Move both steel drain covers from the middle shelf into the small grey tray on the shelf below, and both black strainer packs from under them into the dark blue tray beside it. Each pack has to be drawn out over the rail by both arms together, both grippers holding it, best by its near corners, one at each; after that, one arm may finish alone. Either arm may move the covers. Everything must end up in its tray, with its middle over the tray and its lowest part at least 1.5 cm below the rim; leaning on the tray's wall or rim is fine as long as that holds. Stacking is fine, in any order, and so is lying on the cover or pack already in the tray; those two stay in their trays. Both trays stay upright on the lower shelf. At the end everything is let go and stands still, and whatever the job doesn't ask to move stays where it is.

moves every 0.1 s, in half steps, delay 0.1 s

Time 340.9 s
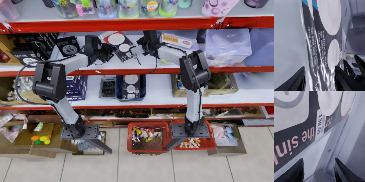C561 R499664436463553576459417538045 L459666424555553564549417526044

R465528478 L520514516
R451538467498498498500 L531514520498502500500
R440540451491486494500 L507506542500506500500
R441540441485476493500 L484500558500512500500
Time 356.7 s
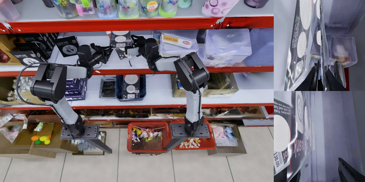C561 R487652431442506581501400509055 L457657423564512576500401516013

R426538450490470498485
R426536448490470498492
R428532449492470499500
R428532449492468499500
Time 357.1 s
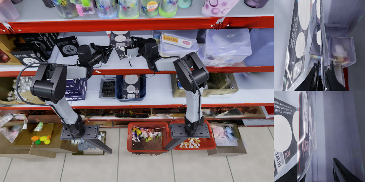C561 R486652431442507581501400509041 L457656423564511576499401515013

R428532449492468499500
R428532449492468499460
R428532449492468499460
R428522449494468501485 L500510498
R430516449496470501500 L503512496
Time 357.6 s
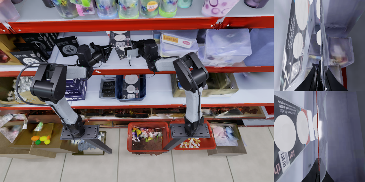C561 R486655431442509581500401511000 L457655423564509576498401514013

R430516449496470501500 L503512496
R430516449496470501500 L503512496
R430516449496470501500 L503512496
R430516449496470501500 L503512496
R430516449496470501500 L503512496
R430516449496470501500 L503510496
R430516449496470501500 L503512496
R430516449496470501500 L503510496
R430516449496470501500 L503512496
R430516449496470501500 L503512496
R430516449496470501500 L503512496
R430514449496470501500 L503512496
R430514449496470501500 L503512496
R430514449496470501500 L503512496
R430514449496470501500 L503512496
R500500500500500500500 L503510496
L503512496
R494500497 L503512496
R494500497 L503510496
R493500495 L500510498
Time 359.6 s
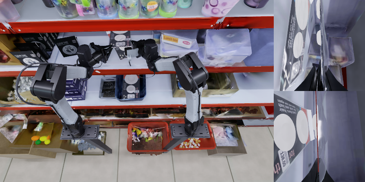C561 R486655431443509582500401511000 L457655423564510576498401514013

R491500494 L498506500
R489500492 L498504500
R489500492 L498504500
R501502494500492500500
R511502494500490500500 L498502502
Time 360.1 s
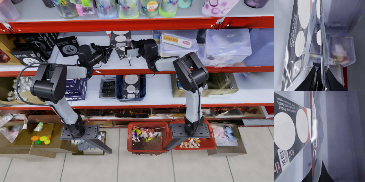C561 R487655432444509582500401511000 L457656422565511575498401516013

R515504495498490500520
R521510496496494497520 L488494508504494501490
R521518498494498497540 L479490513504490499490
R520530502493502495540 L479490515504488499490
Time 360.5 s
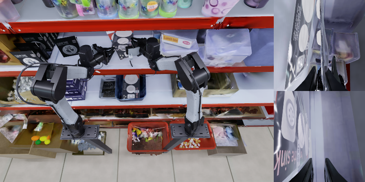C561 R487651431439506579501400508019 L460658421568514572501402518013

R520542503491504494526 L479488515503488496490
R520556503487506492508 L479486517503488496490
R518566503485506491500 L479488515501488496490
R518566503486506489500 L481488515501490496490
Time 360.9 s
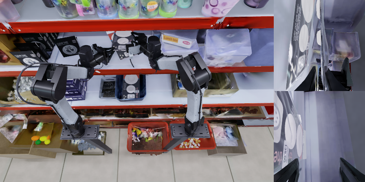C561 R487646431437501578504400505059 L460658421568513572502401517013

R518564503485506491500 L481490513500490498490
R514558502487504492500 L486492510500492498490
R510544502491504494500 L493492505
R508530503494504497500 L493496505
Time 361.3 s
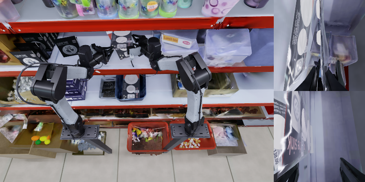C561 R488651430438506578501400509059 L458657422566512574499401517013

R510482512506506501500 L493504503
R514456515511506504500 L494504501
R512458514509506504500 L496502501
R510458512509506504500
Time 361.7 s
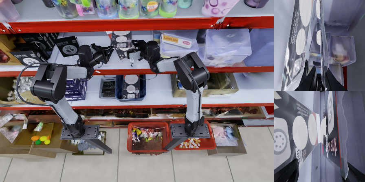C561 R487660429437514577497401516060 L458656422566512574497402517013

R506460509509504504500
R505464509508504503500
R505470505506504503500
R506476503506502503500
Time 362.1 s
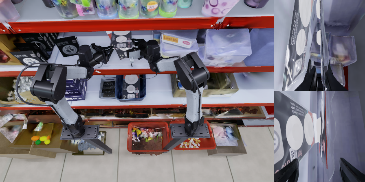C561 R487658430438512577498401513060 L458656422566512575499401517013

R504484501
R504492501
hold
hold
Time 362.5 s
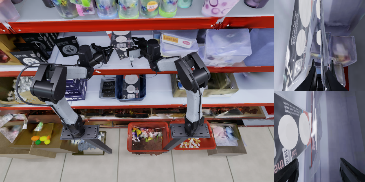C561 R488655430438509578499401511060 L458656422565512575499401516013

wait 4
R491502494
R481504491498496500500
R469508482498494500500
R459508479496492499500
R448512473496488501500
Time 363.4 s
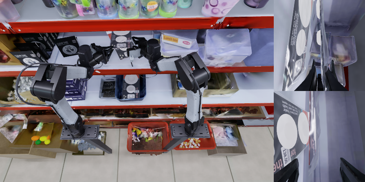C561 R487655430438509578499401511060 L458656422565512575499401516013

R446512472496488501500
R455516478494490501500
R463518481494492501500
R474522487494494499500
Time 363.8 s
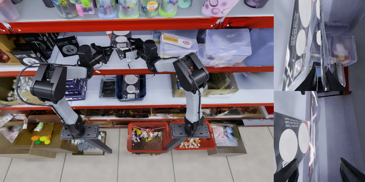C561 R482654426434508575499401510060 L458656422565512575499401516013

R479524490492496499500
R483524493492496499500
R483524495492496499500
R483522495494496501500
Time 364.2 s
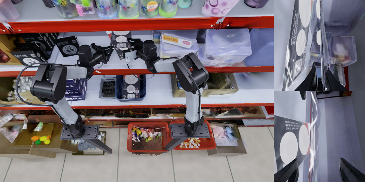C561 R481654426434508575499401510060 L458656422565512575499401516013

R483522493494496501500
R487524494494498499500
R490524498494498499500
R496524501
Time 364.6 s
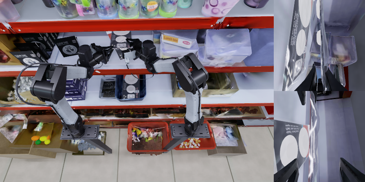C561 R479653425433508574500401511060 L458656422565512575499401516013

R498520502
R500514502
R500508500
R500504500
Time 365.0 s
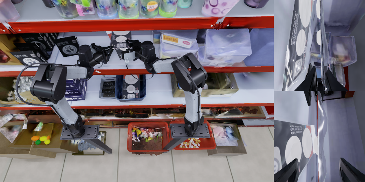C561 R479656425433510573499401513060 L458656422565512575499401516013

hold
hold
hold
R500504500500500500474
R500506500500502500474
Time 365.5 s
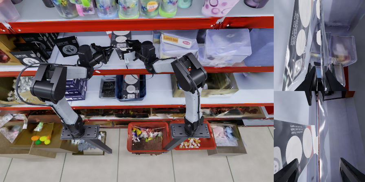C561 R479656425433510573499401513053 L458656422565512575499401516013

R500506500500500500469
R500502500500500500481
R500500498500500500491
hold
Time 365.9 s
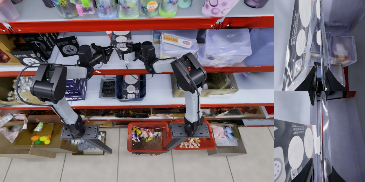C561 R479657425433511573499401513016 L458656422565512575499401516013

hold
hold
R500498498500500500493
R500500498500500500493
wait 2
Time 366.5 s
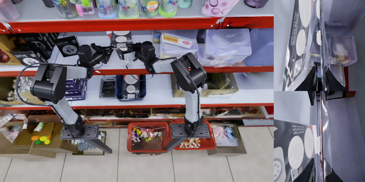C561 R479657425433511573499401514013 L458656422565512575499401516013

hold
R500500498502500500505
hold
hold
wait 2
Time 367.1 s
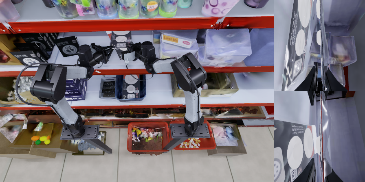C561 R479657425433510573500401513013 L458656422565512575500401516013

hold
hold
hold
R502496480498502498490 L501498482498502500490
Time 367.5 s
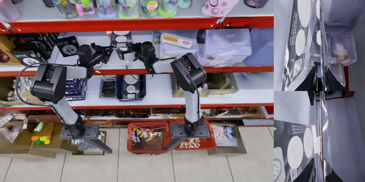C561 R479657425433510574500401513013 L458656422566512575500401516013

R503490460496504497490 L503490462496504497490
R508476418494508499490 L505476424494508499490
R512460386494510499490 L509462394492510499490
R516454363492514499490 L510454372492512497490
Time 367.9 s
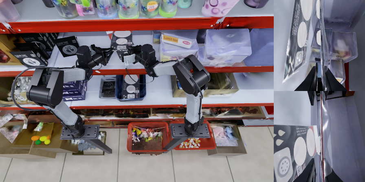C561 R479655417435512575501401517013 L459654415568515572501402519013

R516452354492514497490 L514456364491514496490
R516458351491516496490 L515462360489514496490
R518460351489516496490 L517466361489514496490
R518460353488518498490 L518464363486516498490
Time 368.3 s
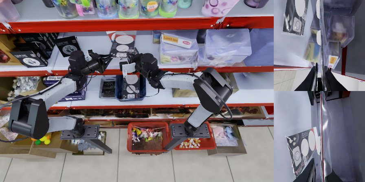C561 R481646392441516579503402522013 L460645391573519566503403524013

R518456355486520500490 L519460367484518499490
R516450363484522501490 L517452379481520503490
R516434375485526503490 L519436392483522503490
R511418394489526506490 L518422412485522503490
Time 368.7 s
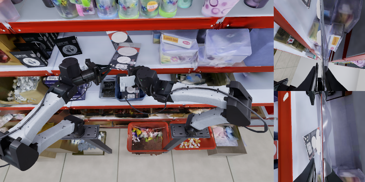C561 R483641369447524581505405531013 L462639370578526558506406534013

R508418408489526506490 L516420424485522503490
R507428424486526508490 L515426438485522503490
R504438434486524510490 L516436446485520505490
R502450441484524511490 L515450452483520507490
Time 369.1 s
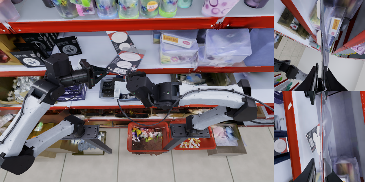C561 R483626349456531584511409540013 L463624353583533545513410542013

R500458443481522513490 L514458456481518507490
R497468447479522515490 L514468458478518508490
R495474448477522516490 L514474458476518510490
R492494442466522520490 L512496453465518514490
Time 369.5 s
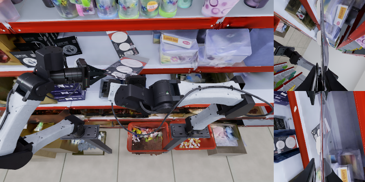C561 R483619339461539584518414548013 L463617344585540535520416550013

R489514435455522525490 L509514449454518520490
R493566458453516524490 L514568468452512518490
R503606484458510521490 L522610490457506515490
R514636511470502509490 L528642511466500508490
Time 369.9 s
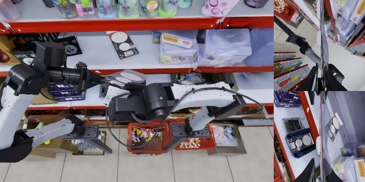C561 R482622328463552577531429563012 L462619336582555519532430564013

R520642526477496502490 L530650524473496503490
R519642540486490498533 L529652533480490500490
R518638548491486496533 L526650537484488497490
R524628549498480489521 L519646540488484500490
